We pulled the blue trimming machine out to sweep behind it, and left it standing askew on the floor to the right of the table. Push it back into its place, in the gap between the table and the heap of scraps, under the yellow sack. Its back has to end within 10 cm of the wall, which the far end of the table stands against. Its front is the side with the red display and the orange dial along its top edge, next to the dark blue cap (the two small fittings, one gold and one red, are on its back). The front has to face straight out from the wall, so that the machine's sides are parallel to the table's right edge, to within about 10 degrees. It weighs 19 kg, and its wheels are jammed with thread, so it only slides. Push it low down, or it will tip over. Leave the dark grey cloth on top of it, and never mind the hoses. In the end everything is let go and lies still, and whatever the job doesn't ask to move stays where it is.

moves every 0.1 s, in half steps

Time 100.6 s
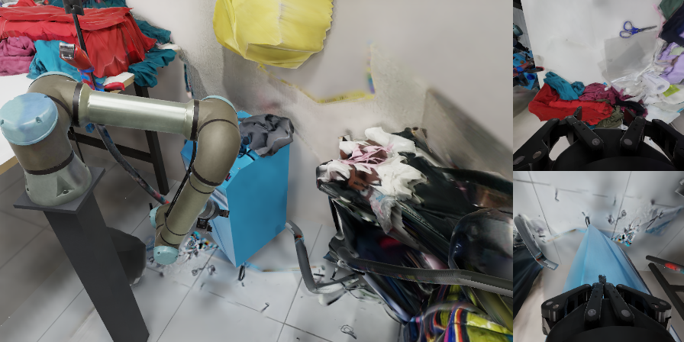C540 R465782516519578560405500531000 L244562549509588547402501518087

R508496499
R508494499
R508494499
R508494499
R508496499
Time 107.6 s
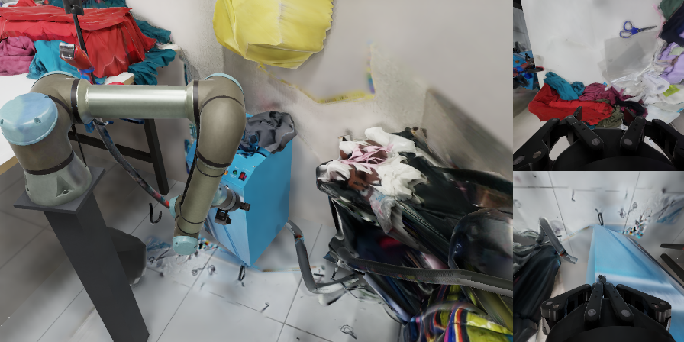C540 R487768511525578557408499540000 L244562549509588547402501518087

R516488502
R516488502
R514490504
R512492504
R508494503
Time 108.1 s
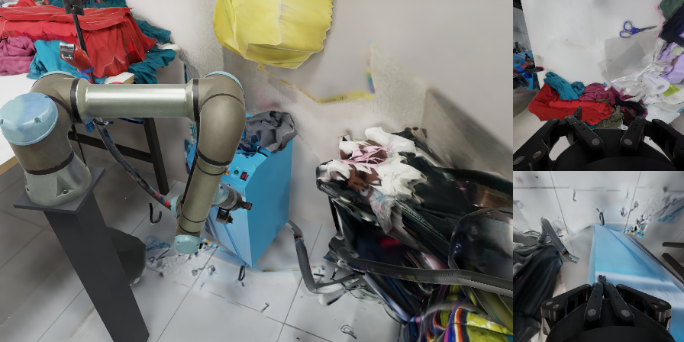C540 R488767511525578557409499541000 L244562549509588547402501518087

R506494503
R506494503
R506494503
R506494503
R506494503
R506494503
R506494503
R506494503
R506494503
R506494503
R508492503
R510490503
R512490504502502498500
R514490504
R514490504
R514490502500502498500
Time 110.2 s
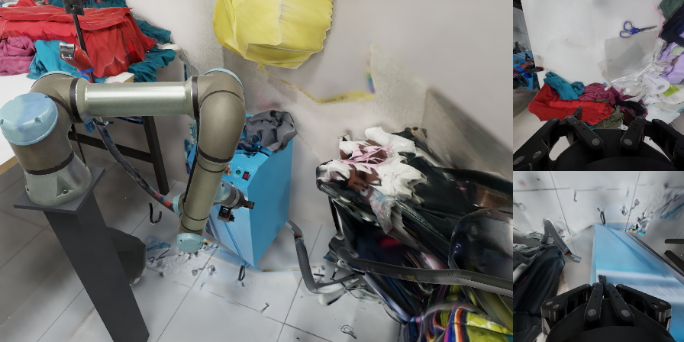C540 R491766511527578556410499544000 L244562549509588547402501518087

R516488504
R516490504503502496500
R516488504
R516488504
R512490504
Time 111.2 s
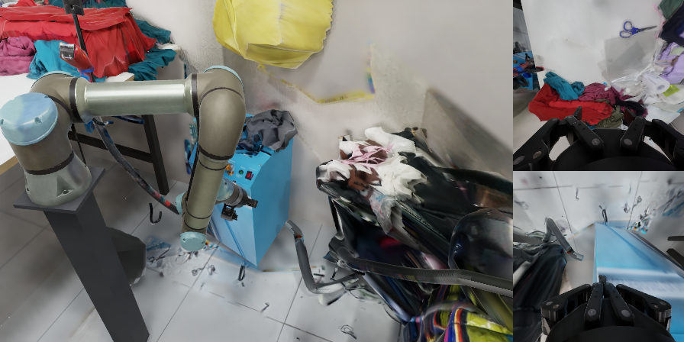C540 R494764512528578556411499545000 L244562549509588547402501518087

R516488504
R516488504
R515490506
R517488506
R515488506
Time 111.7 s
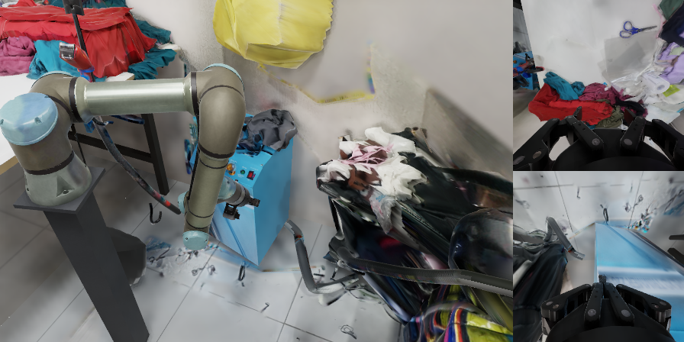C540 R496763512528578556411499545000 L244562549509588547402501518087

R514488504
R513490506
R513488506
R515488506
R514488504
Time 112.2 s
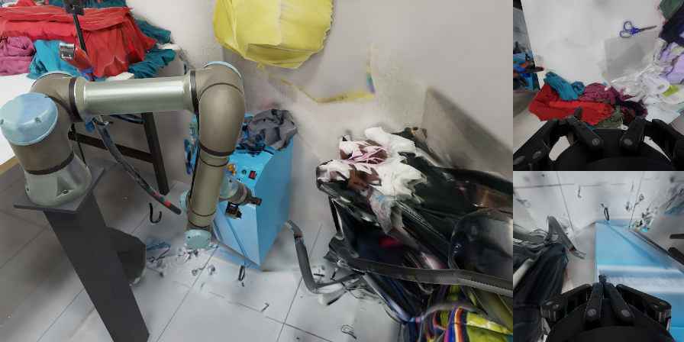C540 R498762512528578556411499545000 L244562549509588547402501518087

R513490506500498498500
R513488506
R515488506
R513488506500496498500
R513488506
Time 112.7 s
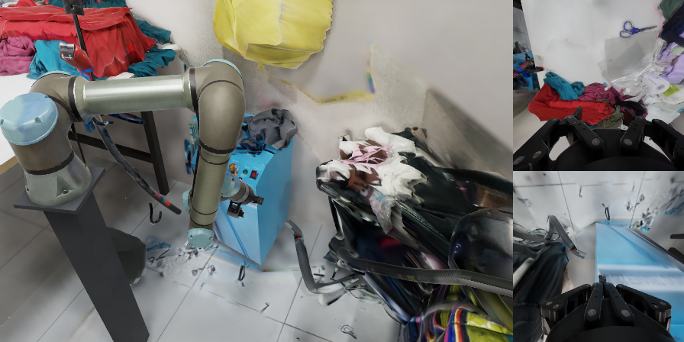C540 R499761512527578556410500544000 L244562549509588547402501518087

R513488506
R515488506
R515488506502496498500
R513488506
R511488506
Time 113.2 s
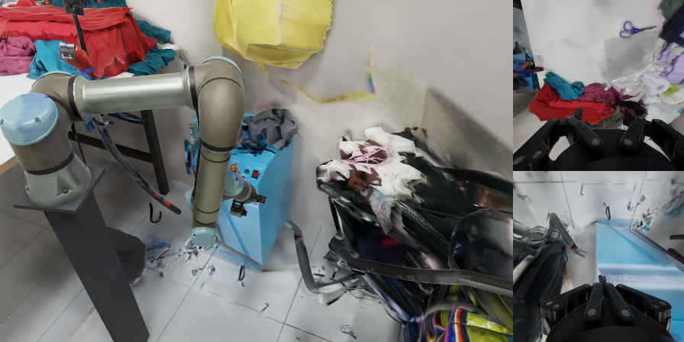C540 R501760513526578557409499542000 L244562549509588547402501518087

R511488506
R510490503
R510490503
R508492503
R508492503
R507494505
R505494505
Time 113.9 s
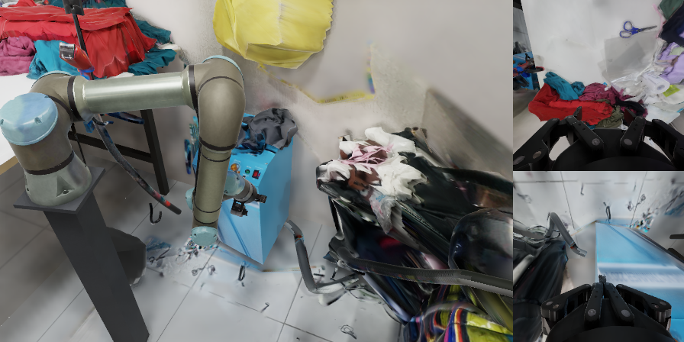C540 R502759513526578557409499542000 L244562549509588547402501518087

R506494503
R504494503
R504494503
R503494505
R503494505
R504494503
R504494503
R504494503
R503494505
R503494505
R496486487500498500540
R488478470498498500540
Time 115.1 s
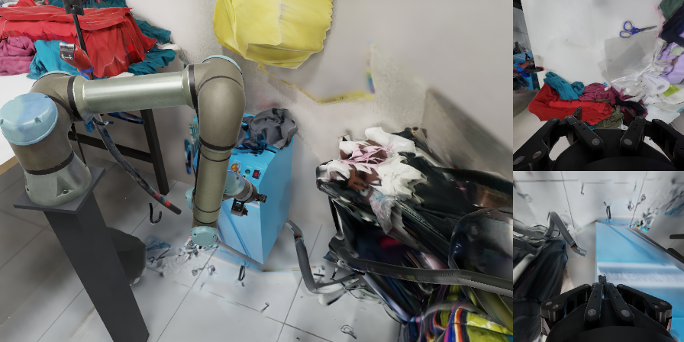C540 R501758512526578557409500542008 L244562549509588547402501518087

R482456457496500501540
R482442457496500501540
R486408466494500503540
R491390475492500503540
R494372483487500504538
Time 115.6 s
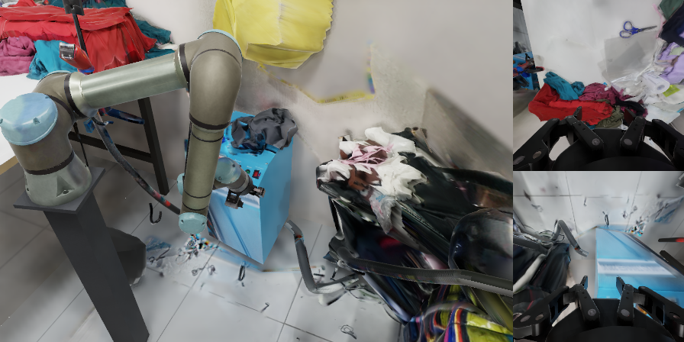C540 R497740504524581553409499542068 L244562549509588547402501518087

R494372485487500504525
R494370487487500506514
R494370487487500506500
R492370485485500506500
R488370482485500504500
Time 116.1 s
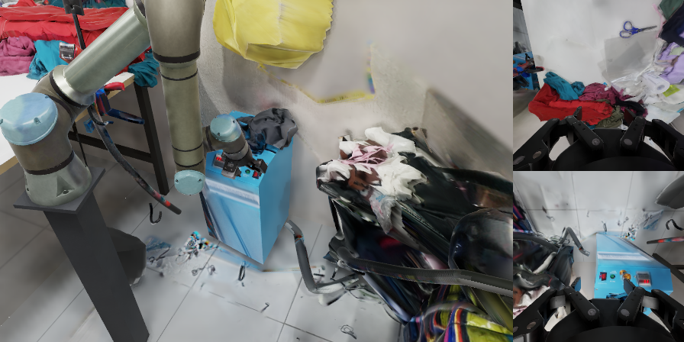C540 R496711500519588544409499542087 L244562549509588547402501518087

R477374477485500504500
R466378471487500506500
R456384464487500506500
R455384462487500506500
R453386461487500504500
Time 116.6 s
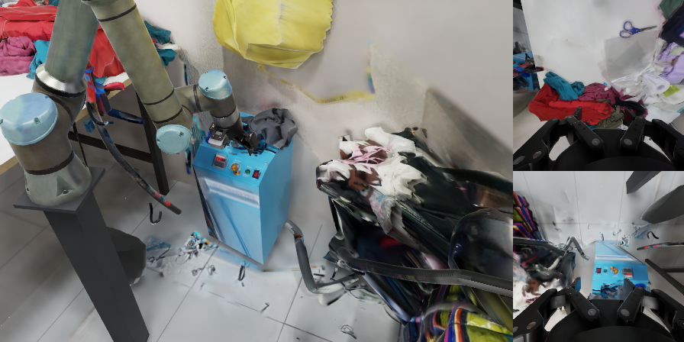C540 R487684493515593534409499542087 L244562549509588547402501518087

R451384461489500505500
R453392463492500503500
R456396464494500503500
R475438478
R489474490
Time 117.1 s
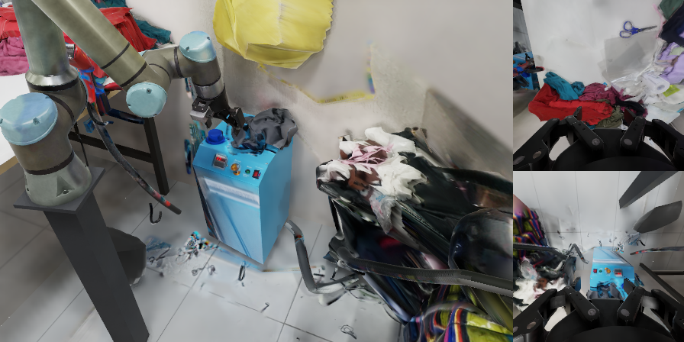C540 R478663486513595529409499542087 L244562549509588547402501518087

hold
hold
hold
hold
hold
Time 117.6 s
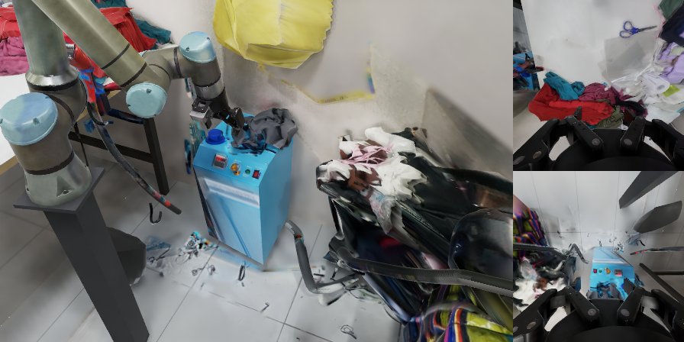C540 R478663486513595529409499542087 L244562549509588547402501518087

hold
hold
hold
hold
hold
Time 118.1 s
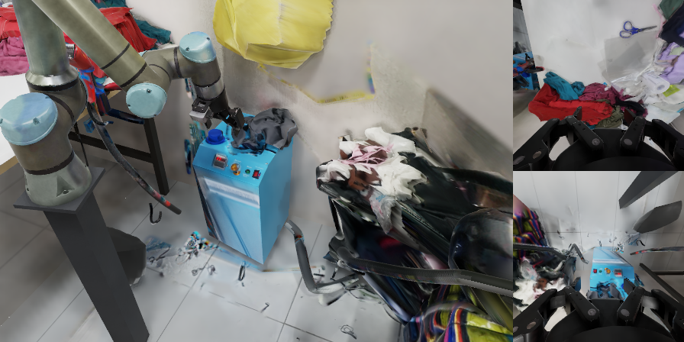C540 R478663486513595529409499542087 L244562549509588547402501518087

hold
hold
hold
hold
hold
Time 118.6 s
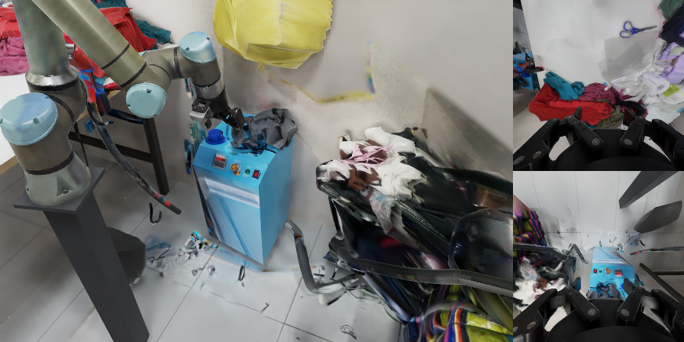C540 R478663486513595529409499542087 L244562549509588547402501518087

done
